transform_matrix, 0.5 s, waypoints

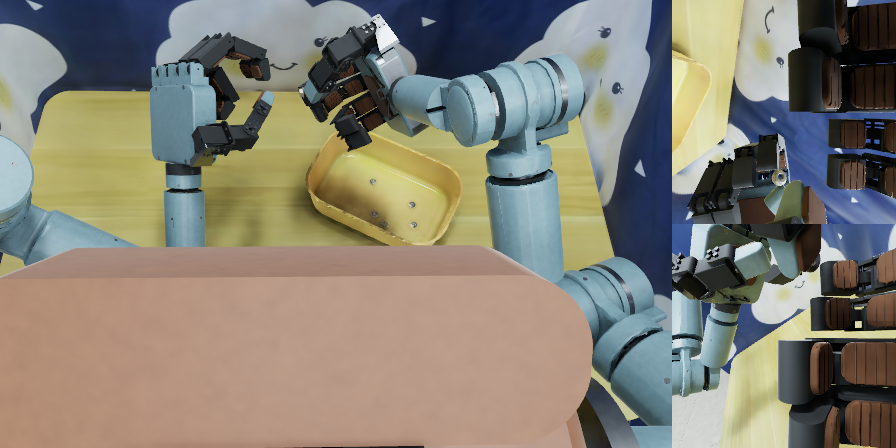R 474 16 272, -35 92 -17, -42 0 91, 8, tips -68 -81 99, -71 -103 107, -44 -103 97, -14 -81 62, 5 -92 53. L 472 62 304, 39 -81 -43, 90 25 36, 19, tips -72 83 100, -69 108 105, -48 121 105, -12 82 61, 8 92 53. Camera 8 -14 846, 44 -2 -90, -1 -100 1
right matrix: -0.837 -0.419 -0.351 0.474 -0.389 0.004 0.921 0.016 -0.385 0.908 -0.166 0.272; gripper: 0.008; thumb: -0.068 -0.081 0.099; index: -0.071 -0.103 0.107; middle: -0.044 -0.103 0.097; ring: -0.014 -0.081 0.062; little: 0.005 -0.092 0.053
left matrix: 0.189 0.899 0.394 0.472 0.528 0.246 -0.813 0.062 -0.828 0.361 -0.428 0.304; gripper: 0.019; thumb: -0.072 0.083 0.100; index: -0.069 0.108 0.105; middle: -0.048 0.121 0.105; ring: -0.012 0.082 0.061; little: 0.008 0.092 0.053

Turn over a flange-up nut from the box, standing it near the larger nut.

right matrix: -0.844 -0.406 -0.352 0.475 -0.375 -0.022 0.927 0.018 -0.384 0.914 -0.133 0.275; gripper: 0.006; thumb: -0.068 -0.080 0.100; index: -0.071 -0.104 0.107; middle: -0.044 -0.102 0.097
left matrix: 0.190 0.900 0.393 0.473 0.527 0.245 -0.814 0.057 -0.828 0.362 -0.428 0.304; middle: -0.047 0.120 0.105
